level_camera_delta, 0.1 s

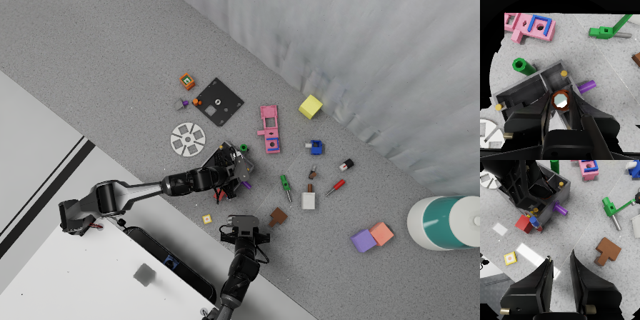R 30 1418 36, 2 82 57, 100 -1 -3, 24. L -2 1441 197, 44 87 24, 33 10 -94, 25. Camera 1503, 1 99 16, 100 -1 0

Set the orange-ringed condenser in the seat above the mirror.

R500500500500500500499 L501501497500501500475
